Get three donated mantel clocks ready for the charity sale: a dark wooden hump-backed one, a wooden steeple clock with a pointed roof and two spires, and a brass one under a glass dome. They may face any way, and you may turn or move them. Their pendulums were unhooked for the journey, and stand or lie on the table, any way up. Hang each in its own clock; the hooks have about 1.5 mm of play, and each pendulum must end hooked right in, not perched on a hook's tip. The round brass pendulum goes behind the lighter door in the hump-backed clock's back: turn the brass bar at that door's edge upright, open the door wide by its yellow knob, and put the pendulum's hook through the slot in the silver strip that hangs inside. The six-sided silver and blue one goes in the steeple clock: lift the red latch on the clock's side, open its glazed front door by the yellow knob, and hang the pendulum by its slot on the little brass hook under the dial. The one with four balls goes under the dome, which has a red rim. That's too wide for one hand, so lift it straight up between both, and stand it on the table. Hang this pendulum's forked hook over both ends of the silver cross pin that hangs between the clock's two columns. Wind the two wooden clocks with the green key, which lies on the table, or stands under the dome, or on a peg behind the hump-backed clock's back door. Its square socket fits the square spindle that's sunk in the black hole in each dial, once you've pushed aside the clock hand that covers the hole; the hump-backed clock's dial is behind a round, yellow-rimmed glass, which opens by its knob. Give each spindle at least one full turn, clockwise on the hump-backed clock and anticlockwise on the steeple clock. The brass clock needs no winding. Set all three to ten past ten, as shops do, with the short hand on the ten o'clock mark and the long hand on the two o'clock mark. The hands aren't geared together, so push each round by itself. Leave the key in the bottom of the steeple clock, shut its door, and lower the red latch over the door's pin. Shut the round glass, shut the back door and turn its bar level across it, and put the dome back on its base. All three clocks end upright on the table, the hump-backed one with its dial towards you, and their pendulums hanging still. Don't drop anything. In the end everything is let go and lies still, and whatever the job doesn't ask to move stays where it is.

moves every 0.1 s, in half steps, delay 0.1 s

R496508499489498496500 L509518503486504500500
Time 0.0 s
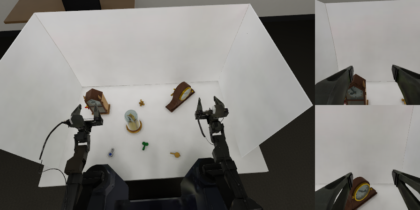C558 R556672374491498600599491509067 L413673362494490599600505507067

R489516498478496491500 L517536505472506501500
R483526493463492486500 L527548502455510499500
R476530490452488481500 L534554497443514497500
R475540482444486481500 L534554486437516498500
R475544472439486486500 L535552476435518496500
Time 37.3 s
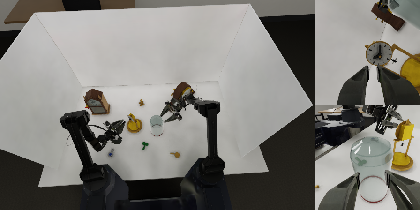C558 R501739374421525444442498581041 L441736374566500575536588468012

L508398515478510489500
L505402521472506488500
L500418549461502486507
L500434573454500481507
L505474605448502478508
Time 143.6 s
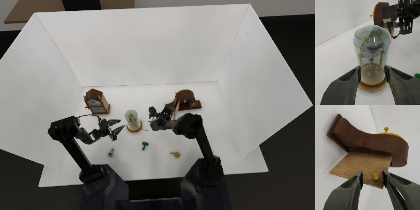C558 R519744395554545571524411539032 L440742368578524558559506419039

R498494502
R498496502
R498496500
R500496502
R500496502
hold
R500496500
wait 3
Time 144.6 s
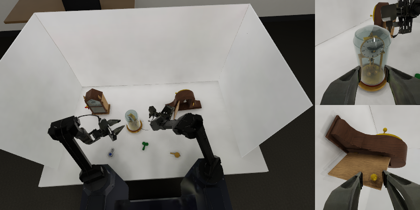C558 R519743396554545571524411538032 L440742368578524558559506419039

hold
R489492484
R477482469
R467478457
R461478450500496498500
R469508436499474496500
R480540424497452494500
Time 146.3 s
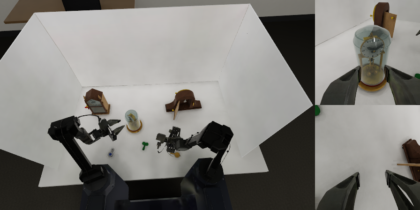C558 R509757354474579556523449583043 L440742368578524558559506419039

R521520430436500506507
R532520434434502492505
R528516445440506481500
R523512468462506478500
R528510471465500469500
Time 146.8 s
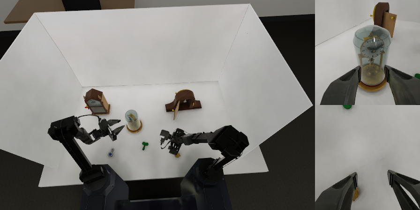C558 R512758342473594518529490595051 L440742368578524558559506419039

R527512467465498459500
R528514459462502452500
R523518456467498447500
R519518452473496446500
R513516457480494453500
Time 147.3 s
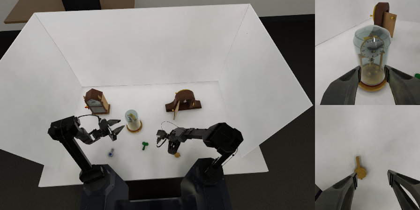C558 R517759335503600497530502595051 L440742368578524558559506419039

R511516458485492456500
R509514470489494471500
R507512481493496485500
R506512489495498493500
R507512491495500495500
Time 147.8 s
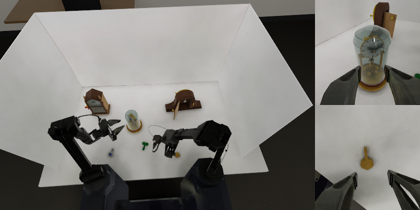C558 R518760330523597491527502596051 L440742368578524558559506419039

R506510489495500495500
R505510491495500495500
R505508493
R501506496
R501502496
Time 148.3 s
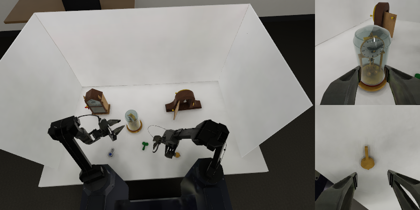C558 R519762330525596490527503596051 L440742368578524558559506419039

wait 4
R502506498
R501512496
R503516493
R506516489
R508514489
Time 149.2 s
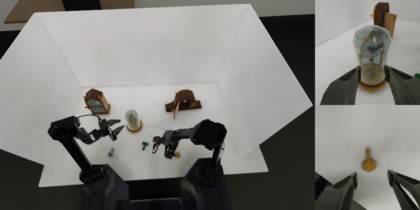C558 R519763329525596489527504596051 L440742368578524558559506419039

R510516488
R513518490
R515520490
R515514490
R513514492500498498500
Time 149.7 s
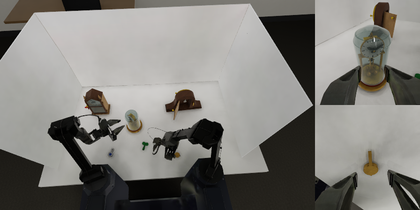C558 R519766328525596489527504596051 L440742368578524558559506419039

R513516492
R515516492
R515516492
R513518492
R515516492
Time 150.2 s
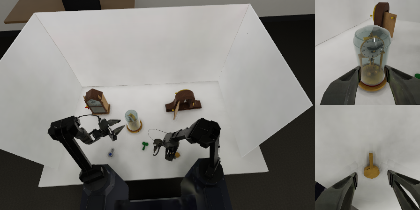C558 R519769328525596490526503596051 L440742368578524558559506419039

R513516494
R517516491
R515514493
R515514492
R515516493
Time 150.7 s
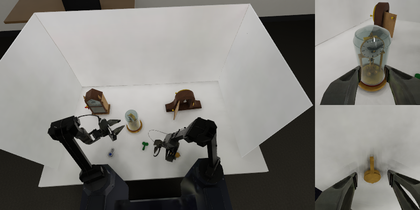C558 R520772327525596490526503596051 L440742368578524558559506419039

R517514493
R515508493500500498469
R500500500500500500469
R500500500500500500479
R502498500500500500489
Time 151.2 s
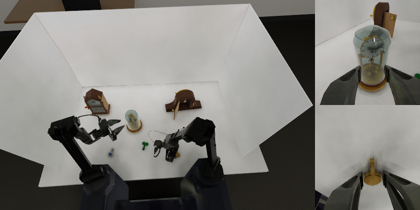C558 R520773327525596490526503597031 L440742368578524558559506419039

R502498500500500500489
R502498502500500500509
R502498500500500500509
R502498502500500500507
hold
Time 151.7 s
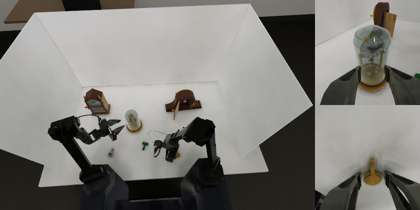C558 R520773327525596490526503597038 L440742368578524558559506419039

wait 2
R506498499
R510500498
R513500496
R517498493
R513498494
R510498496
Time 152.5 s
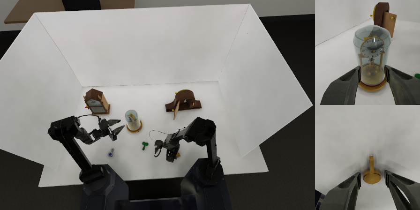C558 R521773327525596490526503596039 L440742368578524558559506419039

R508500497500500500482
R506500497500500500482
R506500497500500500489
R506500497500500500490
R506500497500500500490
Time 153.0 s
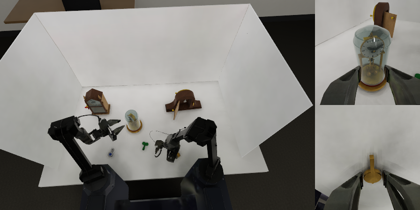C558 R522773327524597490526503596031 L440742368578524558559506419039

hold
hold
hold
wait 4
R492476503502498502490
R485454508505496503490
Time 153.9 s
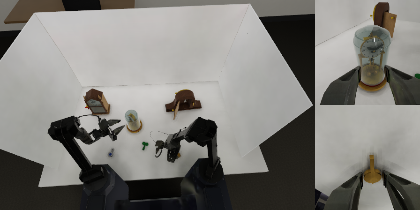C558 R522772327524597491526503596031 L440742368578524558559506419039

R475448518515484516490
R464456526525474528490
R463456534534476545490
R468450538539484552490
R485448545536508557490
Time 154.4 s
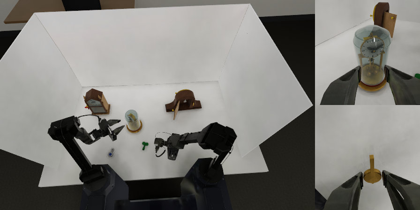C558 R517762332505600508516491598031 L440742368578524558559506419039

R500452551532528558490
R515460556523546553490
R519466556516552550490
R524472563514556546490
R525476569512558547490
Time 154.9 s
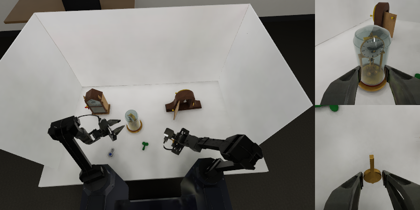C558 R517751345471590533546483587031 L440742368578524558559506419039

R527480581512560547490
R527480589514560546490
R533486602517556542490
R537488614521556541490
R542494623526552534490
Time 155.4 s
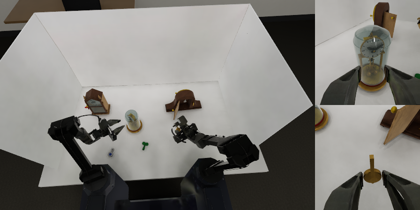C558 R525745365463573557583498556031 L440742368578524558559506419039

R541496629529546532490
R543504625532540523490
R546510620535536517490
R545524612538530510490
R546534606541526503490
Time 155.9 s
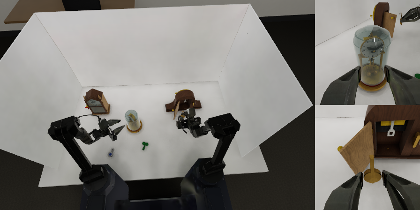C558 R535745390473551582596506528031 L440742368578524558559506419039

R543546588544522495490
R538556575545520491490
R523536545531512493490
R512516522515506495490
R504504510506502499490
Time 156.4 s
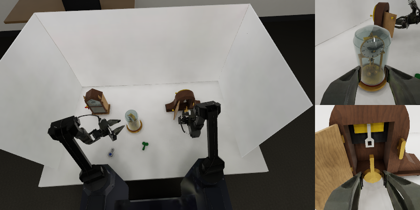C558 R543754404486528595599498515031 L440742368578524558559506419039

R499500508
R499500508
R499502506
hold
hold
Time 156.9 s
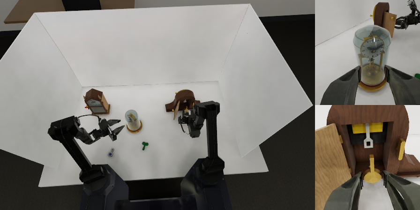C558 R543755405487527595599497514031 L440742368578524558559506419039

hold
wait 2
R496498515
R496502525
R496502523
R497502521
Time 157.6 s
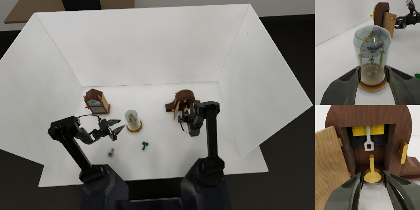C558 R542754408487526596599498514031 L440742368578524558559506419039

R499504518
R499504518
R499502516
R498502514
R501500516
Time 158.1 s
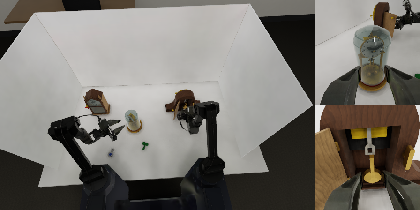C558 R542755412487526596599498514031 L440742368578524558559506419039

R498500512
R499500508
R499500506
R501500504
R499500504
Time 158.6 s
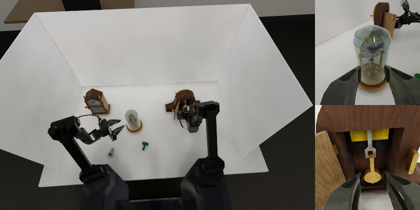C558 R542755414487526596599498514031 L440742368578524558559506419039

R499498506
R501498504
hold
hold
hold
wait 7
